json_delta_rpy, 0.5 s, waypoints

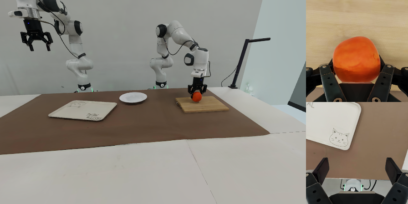R 527 -413 397, 1 0 -100, 5 -100 0, 88. L 535 595 54, -1 -1 -100, 7 -100 1, 67. Camera 1493 172 453, -91 9 -40, 10 99 -1

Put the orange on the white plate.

{"left": {"position": {"x": -31.8, "y": -112.3, "z": 46.4}, "rotation": {"roll": 0.6, "pitch": -0.2, "yaw": -4.6}, "grip": 0.31}}
